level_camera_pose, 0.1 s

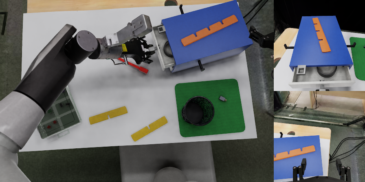R 359 618 285, -16 55 82, 98 0 19, 69. L 42 741 267, 74 64 21, 27 0 -96, 15. Camera 816, 0 98 17, 100 0 0
R590654321484555582598500519069 L510685317574564521527500404015

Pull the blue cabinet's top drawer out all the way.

L501686314574564521528500404000
